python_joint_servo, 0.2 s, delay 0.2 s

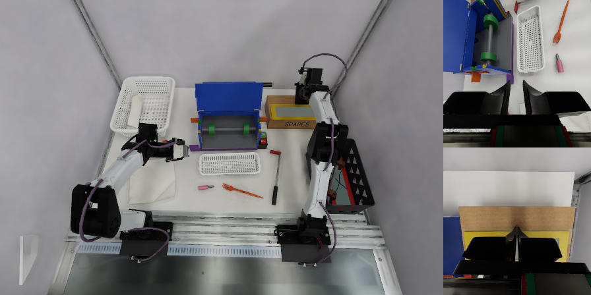R joints -5 138 127 -36 -3 -5, 609 -347 102, 68 1 -73, 2 -100 1, 0. L joints -7 75 45 -26 52 77, 290 160 137, 26 -84 -48, -91 -4 -41, 26. Camera -171 2 960, 51 2 -86, 3 -100 0
right.servo_j([-0.082, 2.415, 2.209, -0.621, -0.056, -0.079])
right.gripper.move(0.000)
left.servo_j([-0.118, 1.310, 0.791, -0.448, 0.914, 1.340])
left.gripper.move(0.026)

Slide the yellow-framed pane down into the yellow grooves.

right.servo_j([-0.087, 2.360, 2.112, -0.689, -0.061, -0.079])
left.gripper.move(0.025)
